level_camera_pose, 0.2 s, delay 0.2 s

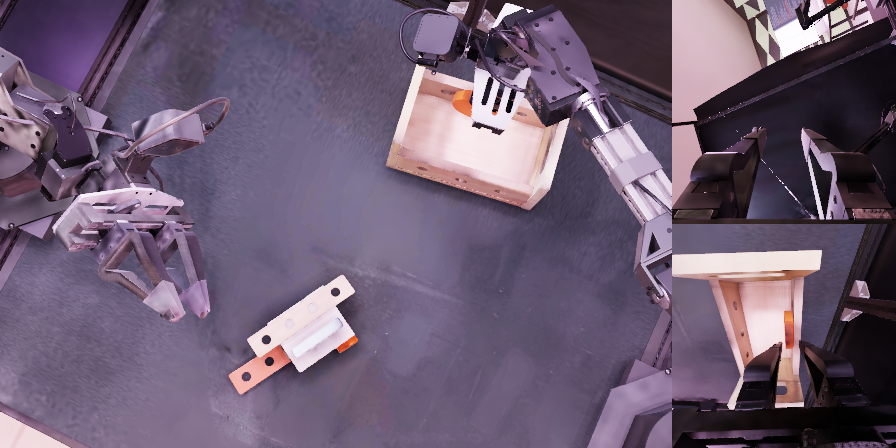R 193 1107 375, -8 100 3, 29 0 96, 23. L -128 781 73, 66 -18 -73, 42 90 15, 33. Camera 1212, 0 98 18, 100 0 0
R548777344492600503529500596023 L468695268566482427542590515033

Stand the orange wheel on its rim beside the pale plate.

R549782343492600501529501596024 L468695268566482427542590515034
